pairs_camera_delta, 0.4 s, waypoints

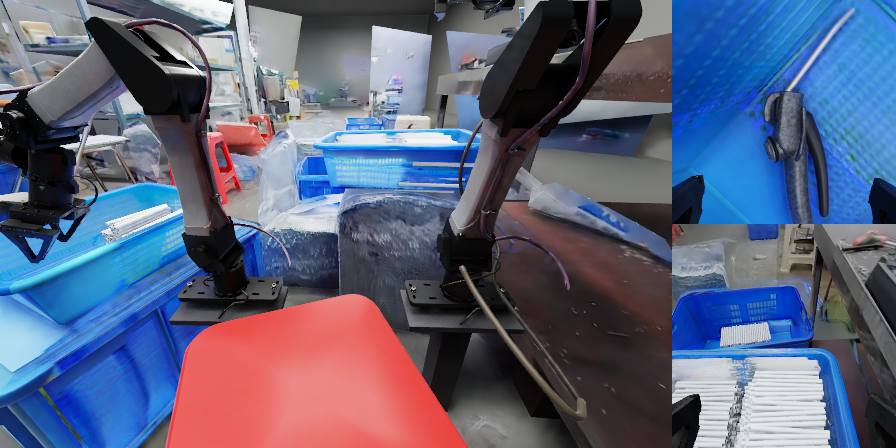R 267 -440 558, 13 -10 99, 99 5 -12, 87. L -560 42 524, -32 90 28, -31 -38 87, 82. Camera 704, 0 -89 -45

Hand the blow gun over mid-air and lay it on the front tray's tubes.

R: grip=+1 | L: position x=-3 y=+91 z=+50 rotation rx=+1.5 ry=+4.0 rz=-10.9 grip=+1
